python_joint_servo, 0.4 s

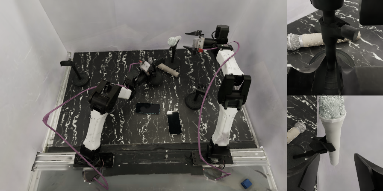R joints -6 126 113 -11 -73 -79, 579 -209 273, 36 92 -14, 56 -9 83, 66. L joints -28 133 72 59 20 0, 506 -30 86, 66 -75 -3, -75 -66 2, 16. Camera -176 27 962, 51 1 -86, -2 -100 -2
right.servo_j([-0.105, 2.192, 1.964, -0.197, -1.267, -1.383])
right.gripper.move(0.066)
left.servo_j([-0.489, 2.329, 1.259, 1.026, 0.356, 0.000])
left.gripper.move(0.016)

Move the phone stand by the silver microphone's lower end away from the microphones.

left.servo_j([-0.488, 2.333, 1.266, 1.046, 0.356, 0.001])
left.gripper.move(0.000)
